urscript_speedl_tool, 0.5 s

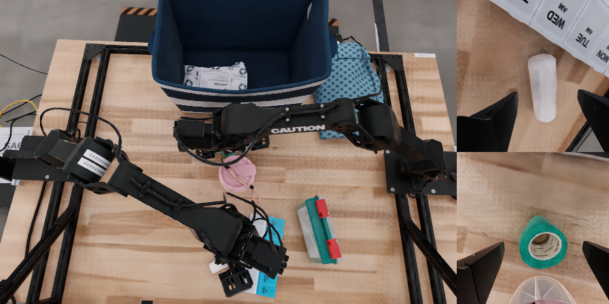R 8 739 271, -4 96 28, 98 -2 19, 79. L -7 761 -20, -2 96 -28, 36 -26 -90, 56. Camera 797, 0 95 32, 100 0 0

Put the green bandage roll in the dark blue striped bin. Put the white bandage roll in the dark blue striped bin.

speedl(in_tool([0.000, -0.001, 0.015, 0.00, 0.00, 0.00]), a=5) # right
rq_move(1) # right
speedl(in_tool([-0.001, -0.001, 0.011, 0.00, 0.00, 0.00]), a=5) # left
rq_move(76) # left
